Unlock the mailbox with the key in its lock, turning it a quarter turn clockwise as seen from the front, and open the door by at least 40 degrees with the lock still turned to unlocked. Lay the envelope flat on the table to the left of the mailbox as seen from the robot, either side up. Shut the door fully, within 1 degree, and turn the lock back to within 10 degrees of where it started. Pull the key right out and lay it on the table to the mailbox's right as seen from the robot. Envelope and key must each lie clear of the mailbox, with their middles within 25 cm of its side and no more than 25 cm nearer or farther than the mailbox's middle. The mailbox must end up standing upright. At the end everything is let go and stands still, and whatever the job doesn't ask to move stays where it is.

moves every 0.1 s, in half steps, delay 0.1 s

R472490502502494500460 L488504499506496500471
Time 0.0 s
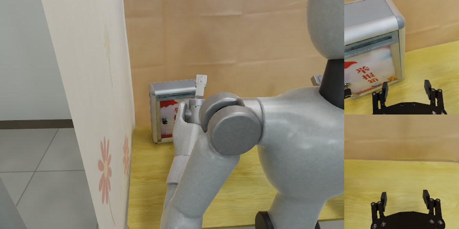C533 R636651484485557581598502518071e664643359 L527650479511557582599499488071e505643354

R443478506504490502460 L478508499512494501471
R445476506504490502460 L478514495508496501481
R445474508504490502460 L476518492508494501500
R437472508504490500471 L468518496514492501500
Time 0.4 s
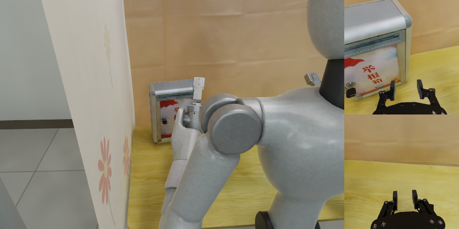C533 R627648485479555581597502524021e663643362 L524650479508550586600500491042e503642349

R429468509504488502487e501500540 L464524492514490501500e487484455
R451476507504492502500e512494529 L474520492508494503500
R459478509504492498500 L478520493508494503500
R443476506504488500500 L472518496512492501500
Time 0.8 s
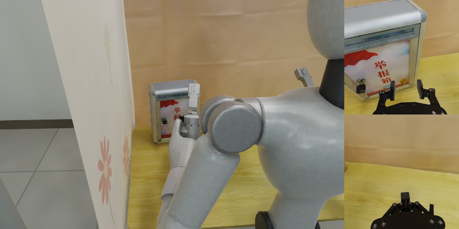C533 R615644486473554580595503530000e662644369 L518652478502541591600502497042e502640342

R429470509504488502500 L466524492512490501500
R453480507504492502500 L476518494508494501500
R451478507504492502500e504494532 L476520494508494501500
R441476506504490502500e503492542 L468516496514492501500
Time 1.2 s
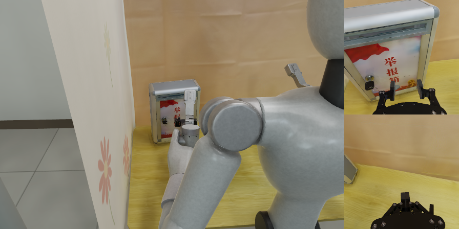C533 R604640487467551579593503537000e660644375 L513654478497533594600502502042e503639337

R433468510506486500500 L464524492514490501500
R455478507504492500500 L478518493508494501500
R453480507502492502500 L478518495508494501500
R439478508502490502500e491490544 L468514496514492501500
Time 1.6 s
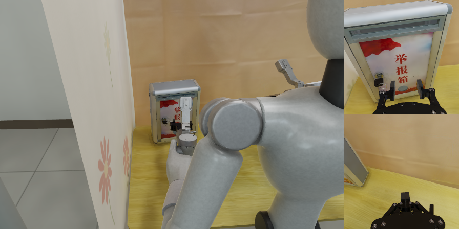C533 R594635488461549578590503543000e659643382 L507656477492523597600502507042e504638334

R429470507504486502500e493486552 L464524494514490501500
R457476507506492500500 L476518494510494501500
R455476507504492500500 L478518495510494501500
R439476508504490500500e489484545 L470516496514492501500
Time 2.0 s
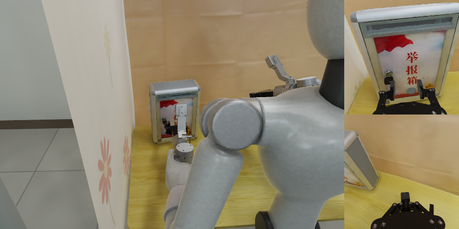C533 R583631489455548576587503549000e657641389 L502658477487513598599502513042e506638333

R433470508504488502500e493480550 L468520496512492499500
R457478507504492500500 L476514498508494501500
R465480508504494500500 L484510499506496500500
R466484506502494502500 L486506499506496500500
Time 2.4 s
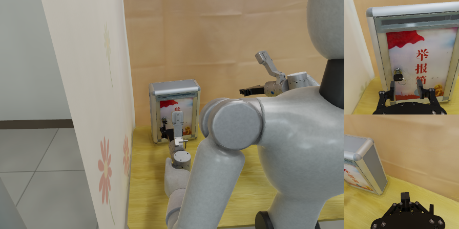C533 R572627490450546573583503555000e655638396 L497661476482505598598501518042e508639334

R468484504502494502500e504482530 L488506499
R474488502e512480529 L490504499504498500500
R486490507504498498500 L492504499
R486492505 L494506500502498500500
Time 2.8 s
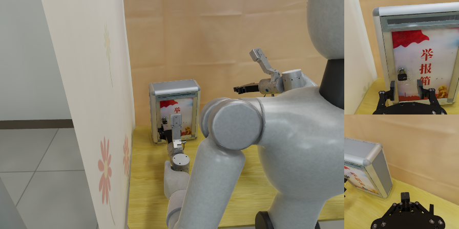C533 R565624491447544572581503558000e655635402 L494661476481502598598501519042e509640334

R488494503502496500500 L494502500
R484494501e509484519 L494502500504498500500
R486494503e513482523 L494502500
R492494505502498498500 L496506500
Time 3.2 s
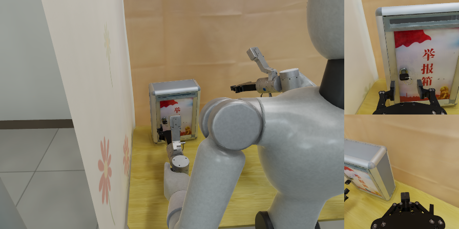C533 R563624491445544571580503560000e655634404 L494662475480500598598500520042e509640335

R498494504
hold
hold
hold
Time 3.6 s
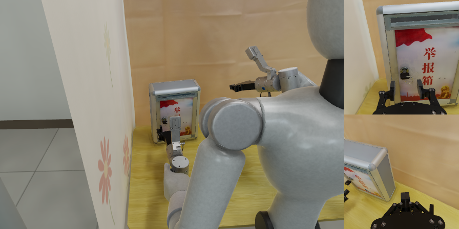C533 R562623492445543571580502560000e656632406 L493662475480500598598500520042e509640336

R476498506500496500500 L494500524500500500494
R453496513502492500500 L489500545500500500494
R435490518504490502500 L489498547502500500490
R431490520504490502500 L492498536500500500493
R435490516504490502500e475472538 L496500528500500500495
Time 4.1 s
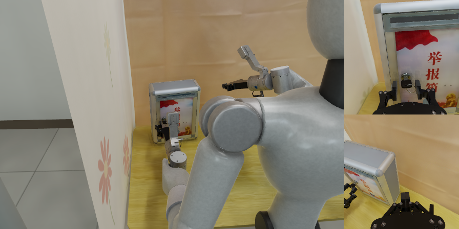C533 R553623494441542569576502564000e652629411 L491662483479499598598500521033e509642341

R435490518504490502500e475468538 L499500516500502500486
R432490522504490500500 L500500504500502500487
R431488520504490500500 L500500500500500500492
R429488517504490502500 L500502500494500530500
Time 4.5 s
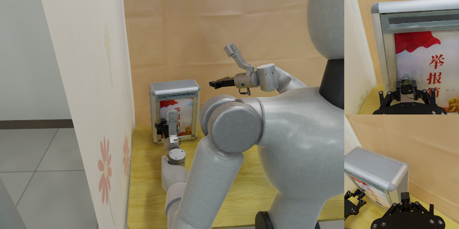C533 R540622498436540565572502570000e646624418 L491662485480499598598500520021e508643344

R429490517504490502500 L500502500488500559500
R433490516504490500500 L500500500486500561500
R461492510502494500500 L500500500492500532500
R469498508502496500500e489476517 L500500500489500545500
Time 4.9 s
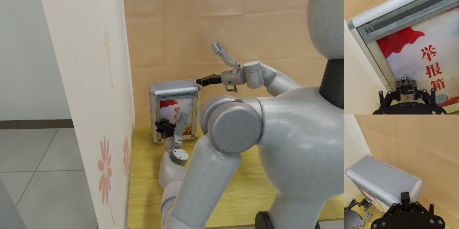C533 R527621501431538561567501574000e639619422 L491662485480499598592534519021e504641344

R467508510502494500500e489476517 L500500500486498567500
R467506510504494500500 L500500500486500565500
R482502505 L500500500492500534500
R490510499 L498500498491500540500
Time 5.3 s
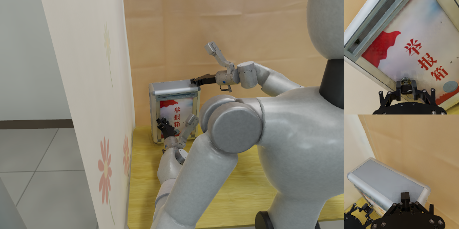C533 R521622503429537560564501577000e636615425 L491662485480500598571568515021e499639345

R494514500e504492506 L500500498488500555500
R494518500e506490506 L500500500489500553500
R500514504 L500500500491500546500
R502514504 L500500500488500555500
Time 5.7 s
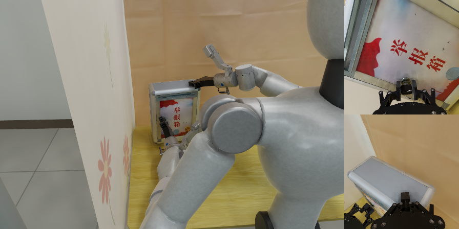C533 R520624503428537559564501577000e636614426 L491662485480500598543590509021e493637346

R502518502 L500498500485500569500
R502522500 L500498500485500569500
R504522498 L500498500492500538500
R504520498e506496504 L500498500497500510500
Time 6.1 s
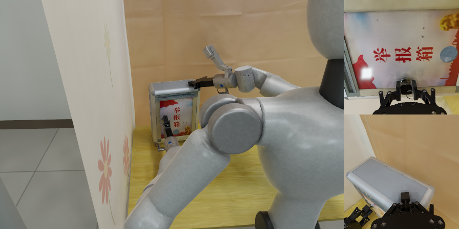C533 R519624503428535560564500577000e637614426 L491662485480500598500600500021e488633349

R504520498e506494504
R504520498
R504520498
R504520498
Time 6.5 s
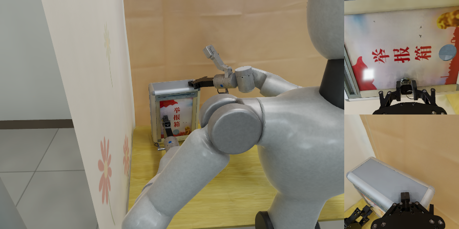C533 R519624503428535560564500577000e637613426 L491662485480500598498600499021e487633349

R504520498
R504520498
R504520498 L505500488502498500500
R504520498 L509500479502496500500
R504520498 L518502467500492498500
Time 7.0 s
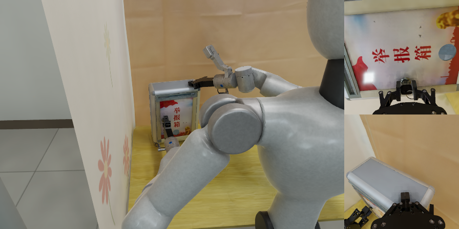C533 R519624503428535560564500577000e637613426 L491662484479500598498600500021e487633348

R504520498 L525502460500490498500
R504520498 L533502452500490500507
R504520498 L541502451500488500500
R504520498 L549502451500488498500
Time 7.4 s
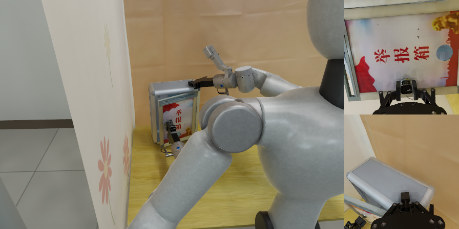C533 R519624503428535560564500577000e637613426 L496662476471500596497600499021e491634343

R504520498 L555502451500488498500
R504520498 L563502458500486498500
R504520498 L566502464500486498500
R504520498 L543502481500492498500
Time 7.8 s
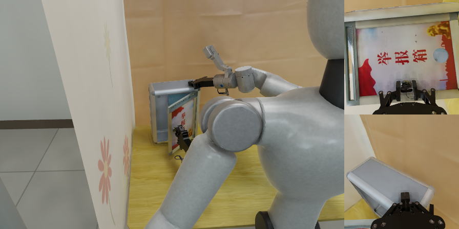C533 R519624503428535560564500577000e637613426 L507662467461500592497600499021e498637339

R504520498 L541502489500496498500
R504520498 L545500489500492498500
R504520498 L543502491500494498500e559518490
R504520498 L536502496500496498500e561516488
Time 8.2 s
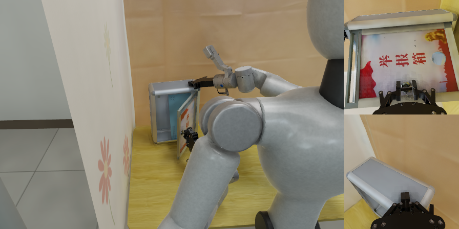C533 R519624503428535560564500577000e637613426 L515662463456500590498600499021e506640339

R504520498 L530502496500494498500
R504520498 L526502498
R504520498 L522502499500498500500
R504520498 L514502501e543504489
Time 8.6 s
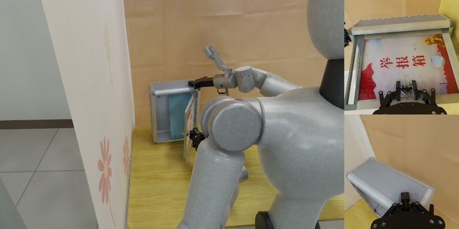C533 R519624503428535560564500577000e637613426 L520662463453500588499600499021e515643338

R504520498 L514502501500498500500e549504485
R504520498 L514502499
R504520498 L516502499500496500500
R504520498 L516502499
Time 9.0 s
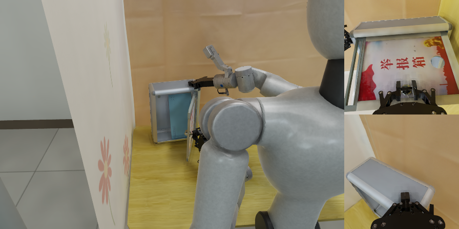C533 R519624503428535560564500577000e637613426 L523662463451500587499600499021e521643337

R504520498 L512502501
R504520498 L506502500e518500495
R504520498 L504502500e516500495
R504520498
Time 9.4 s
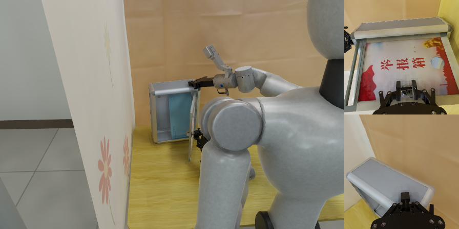C533 R519624503428535560564500577000e637613426 L524662463451500587498600499021e524644337

R504520498
R504520498
R504520498
R504520498
R504520498 L502502500500500500523
R504520498 L502502500500500500523
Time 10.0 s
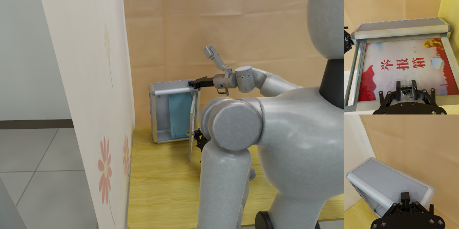C533 R519624503428535560564500577000e637613426 L524662463451500587498600499024e524643336

R504520498 L500500500500500500516
R504520498
R504520498
R504520498
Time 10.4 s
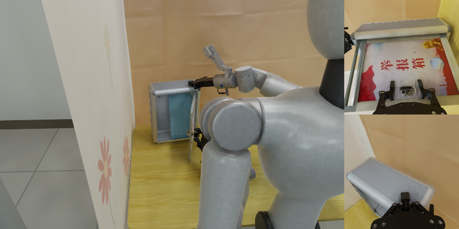C533 R519624503428535560564500577000e637613426 L525662463451500587498600499043e525643336

R504520498
R504520498 L509500483500500496500
R504520498 L518500467500500494500
R504520498 L527502456499504482507
R504520498 L525500452500504474507
R504520498 L509498454500506468500
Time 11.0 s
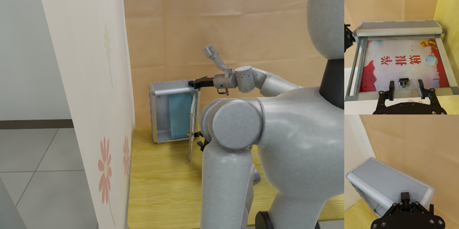C533 R519624503428535560564500577000e637613426 L528663456452504588507600499047e525641330

R504520498 L494500464500508462500
R504520498 L472494470502506462500
R504520498 L458494473500506464500
R504520498 L452494475500506464500e451460459
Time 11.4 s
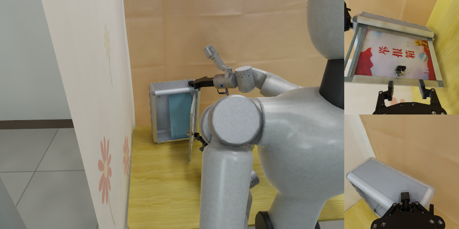C533 R519624503428535560564500577000e637613426 L526663449460516590534594498050e522634319

R504520498 L451494477500506464500e450458461
R504520498 L451492481502506466500
R504520498 L451494481500506466500
R504520498 L450498493500508464500
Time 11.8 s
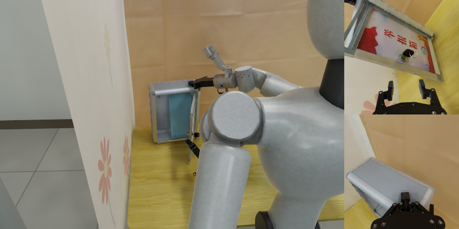C533 R519624503428535560564500577000e637613426 L517663445470526592558581496050e513627312

R504520498 L452498505502508464500
R504520498 L449498517502506466500
R504520498 L450498527500506466500
R504520498 L450500531500506466500
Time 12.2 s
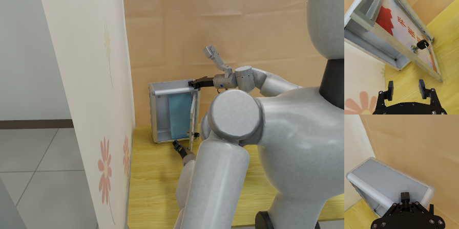C533 R519624503428535560564500577000e637613426 L507664447486533593580559491050e507622310

R504520498 L450502533502506466500
R504520498 L455504543502506466500
R504520498 L462506554500506466500
R504520498 L476504567502506468500
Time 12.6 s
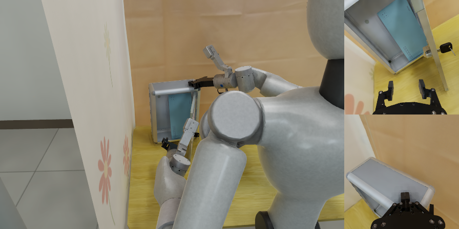C533 R519624503428535560564500577000e637613426 L500665454498535594592538488050e503625315

R504520498 L483506575502506470500
R504520498 L490504561501504478500
R504520498 L492504556501502482500
R504520498 L499508550499504480500
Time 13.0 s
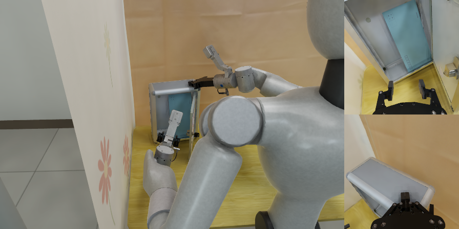C533 R519624503428535560564500577000e637613426 L497667466508533594597520484050e499632327

R504520498 L499506548501504482500
R504520498 L498504538501502486500
R504520498 L500504526501502490500
R504520498 L501504522501502492500
